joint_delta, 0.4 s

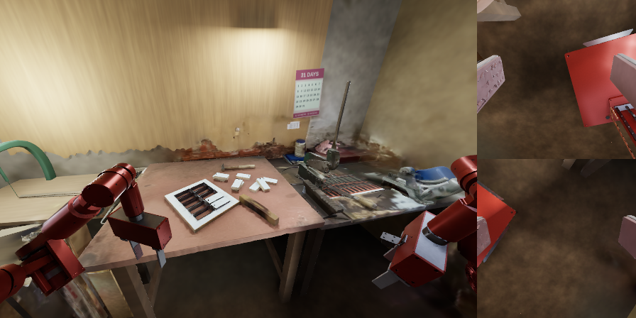R joints 165 -53 -104 -110 85 149 18, 369 -404 144, 22 4 -97, 61 -79 10, 94. L joints -146 -78 142 -114 -65 127 -66, 426 271 105, 1 0 -100, -27 -96 -1, 80. Torso joints 578. Base. Head 0 23. Camera 99 -2 582, 92 0 -39, 0 -100 0

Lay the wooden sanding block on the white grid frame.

L500500500500500500500501 B521499480
